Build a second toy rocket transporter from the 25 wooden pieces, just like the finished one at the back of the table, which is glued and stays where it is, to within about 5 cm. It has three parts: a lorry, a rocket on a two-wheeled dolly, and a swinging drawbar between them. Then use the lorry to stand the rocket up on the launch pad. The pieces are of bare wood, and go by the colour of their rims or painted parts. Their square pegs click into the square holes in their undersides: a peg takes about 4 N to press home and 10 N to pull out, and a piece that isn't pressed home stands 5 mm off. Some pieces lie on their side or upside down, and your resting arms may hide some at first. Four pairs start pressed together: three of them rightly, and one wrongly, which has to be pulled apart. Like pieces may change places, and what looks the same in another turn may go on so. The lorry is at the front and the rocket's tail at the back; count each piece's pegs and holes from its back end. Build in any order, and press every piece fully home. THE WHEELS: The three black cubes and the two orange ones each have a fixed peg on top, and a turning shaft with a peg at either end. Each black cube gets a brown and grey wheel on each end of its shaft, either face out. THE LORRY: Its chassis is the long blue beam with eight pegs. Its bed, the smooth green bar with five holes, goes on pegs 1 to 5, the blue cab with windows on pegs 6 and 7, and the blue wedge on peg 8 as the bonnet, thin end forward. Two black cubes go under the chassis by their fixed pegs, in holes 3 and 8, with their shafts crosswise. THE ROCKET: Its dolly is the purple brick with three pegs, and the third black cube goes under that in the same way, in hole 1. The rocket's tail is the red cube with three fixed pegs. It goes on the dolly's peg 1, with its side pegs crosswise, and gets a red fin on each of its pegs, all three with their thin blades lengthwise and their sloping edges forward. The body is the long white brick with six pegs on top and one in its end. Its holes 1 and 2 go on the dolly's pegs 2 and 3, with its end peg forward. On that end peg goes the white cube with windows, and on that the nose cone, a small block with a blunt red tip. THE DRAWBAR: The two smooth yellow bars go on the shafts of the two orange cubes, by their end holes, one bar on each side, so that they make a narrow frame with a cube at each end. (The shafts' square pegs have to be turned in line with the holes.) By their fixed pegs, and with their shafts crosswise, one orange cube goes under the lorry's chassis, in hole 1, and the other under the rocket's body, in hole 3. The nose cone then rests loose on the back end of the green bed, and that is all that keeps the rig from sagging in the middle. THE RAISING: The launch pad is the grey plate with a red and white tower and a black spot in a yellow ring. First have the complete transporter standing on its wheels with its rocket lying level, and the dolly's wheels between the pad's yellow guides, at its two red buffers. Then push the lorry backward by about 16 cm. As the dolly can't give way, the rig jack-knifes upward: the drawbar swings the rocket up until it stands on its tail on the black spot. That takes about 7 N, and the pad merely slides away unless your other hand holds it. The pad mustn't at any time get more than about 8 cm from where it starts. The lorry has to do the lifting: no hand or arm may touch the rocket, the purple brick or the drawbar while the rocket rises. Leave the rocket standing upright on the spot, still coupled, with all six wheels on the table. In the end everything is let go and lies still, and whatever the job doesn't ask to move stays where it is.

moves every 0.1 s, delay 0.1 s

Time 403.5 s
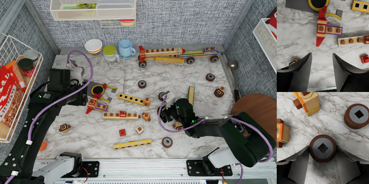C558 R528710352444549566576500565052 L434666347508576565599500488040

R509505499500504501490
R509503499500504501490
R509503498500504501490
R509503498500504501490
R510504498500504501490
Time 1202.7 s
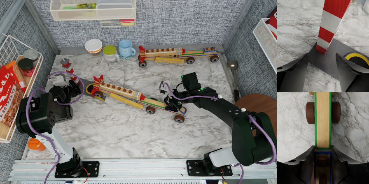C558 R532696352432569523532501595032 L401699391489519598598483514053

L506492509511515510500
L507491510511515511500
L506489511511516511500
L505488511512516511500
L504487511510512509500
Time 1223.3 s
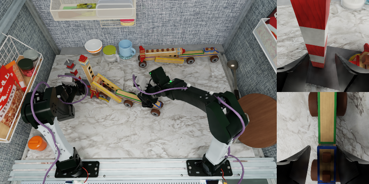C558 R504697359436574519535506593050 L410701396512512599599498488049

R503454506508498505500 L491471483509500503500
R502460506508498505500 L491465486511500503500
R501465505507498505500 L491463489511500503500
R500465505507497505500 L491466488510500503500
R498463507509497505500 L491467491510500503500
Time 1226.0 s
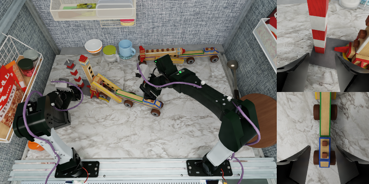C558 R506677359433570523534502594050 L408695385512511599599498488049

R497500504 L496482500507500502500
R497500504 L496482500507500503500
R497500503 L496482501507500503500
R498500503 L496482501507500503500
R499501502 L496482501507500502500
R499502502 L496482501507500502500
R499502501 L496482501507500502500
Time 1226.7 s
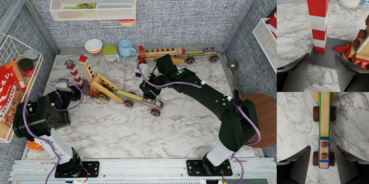C558 R505676360432569523533501594050 L408695385512511599599498488049

R499502501 L496482501507500503500
R499503501 L496482501507500503500
R499503501 L496483501507500503500
R499503501 L496485501506500502500
R499503501 L496486500506500502500
R500503501 L496486500506500502500
R500503501 L497486500506500502500
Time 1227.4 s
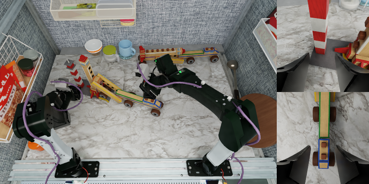C558 R505676360432569524533501594050 L407694385512510599599498488049

R500503500 L497487501505500502500
R500503501 L497487501505500502500
R500503501 L497487501505500502500
R500503501 L497487501505500502500
R500503500 L497487501505500502500
R500503500 L497487501505500502500
R500503500 L497488501505500502500
R500503500 L498491501504500501500
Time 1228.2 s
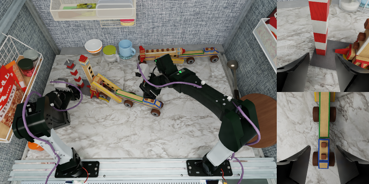C558 R505676360432569524533501594050 L407692385512508599599499488049

R500503500 L499495500
R500503500 L500498500
R500503500
R500503500
R500503500
R500503500
R500503500
R500502500
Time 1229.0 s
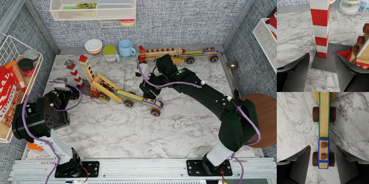C558 R505676360432569524533501594050 L407690385512505599599500488049

hold
hold
hold
hold
hold
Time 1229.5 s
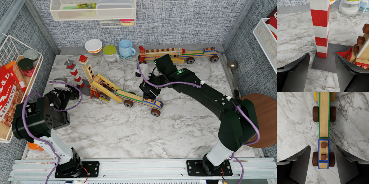C558 R505677360432569523533501594050 L407690385512505599599501488049

hold
hold
hold
hold
hold
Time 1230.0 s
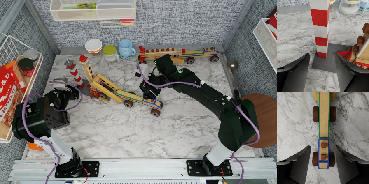C558 R505677360432569523533501594050 L407690385512505599599501488049

hold
hold
hold
hold
hold
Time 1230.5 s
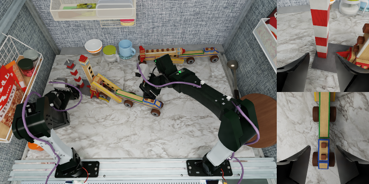C558 R505677360432569523533501594050 L407690385512505599599501488049

done
